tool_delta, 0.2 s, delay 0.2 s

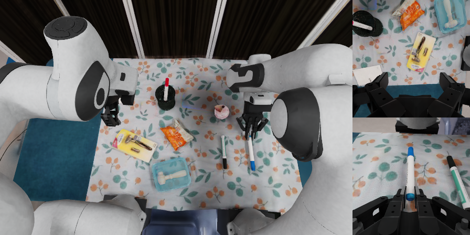R 302 845 231, -1 63 -78, -100 -1 0, 13. L -186 587 248, 0 100 -4, -8 -3 -100, 85. Camera 890, -1 94 35, 100 2 0

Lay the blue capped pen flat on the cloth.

R482498508500498500487
